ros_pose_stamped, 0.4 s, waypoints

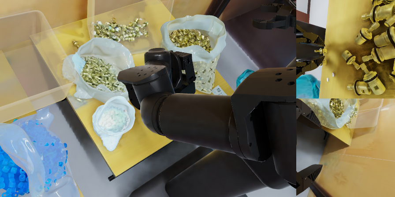R 376 -450 192, 77 29 -56, 36 -93 1, 94. L 182 -21 28, -64 -8 -77, 14 -99 -2, 28. Camera 51 522 884, 26 -46 -85, -56 -79 25
right_pose: {position: {x: 0.3758, y: -0.4502, z: 0.1917}, orientation: {x: -0.869, y: -0.163, z: -0.461, w: 0.081}}
right_gripper: {position: 0.0944}
left_pose: {position: {x: 0.1819, y: -0.0206, z: 0.0284}, orientation: {x: 0.937, y: 0.072, z: -0.340, w: 0.015}}
left_gripper: {position: 0.0283}

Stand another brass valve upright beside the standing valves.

left_pose: {position: {x: 0.2136, y: -0.0111, z: 0.0597}, orientation: {x: 0.948, y: 0.114, z: -0.294, w: 0.048}}
left_gripper: {position: 0.0292}
